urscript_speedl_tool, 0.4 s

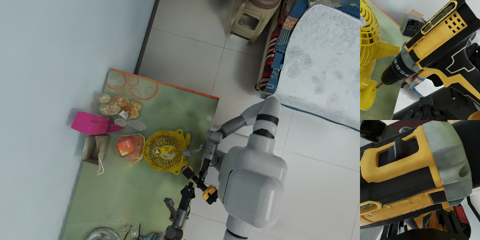R 97 1169 -262, -29 0 -96, 30 95 -10, 46. L 56 1224 -266, 34 24 91, 67 -74 -6, 0. Camera 1396, 0 100 6, 100 0 0

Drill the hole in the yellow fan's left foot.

speedl(in_tool([-0.002, 0.003, -0.002, 0.00, 0.00, 0.00]), a=5) # right
rq_move(253) # right
speedl(in_tool([-0.003, 0.001, 0.010, 0.00, -0.01, 0.01]), a=5) # left
rq_move(255) # left
